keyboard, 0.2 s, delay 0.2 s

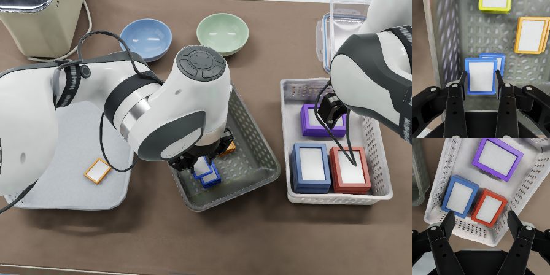R 269 688 423, 1 100 0, 91 0 40, 77. L -20 788 370, -3 100 2, 91 2 42, 38. Camera 858, -1 88 48, 100 1 0

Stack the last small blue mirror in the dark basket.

L> f2 x17
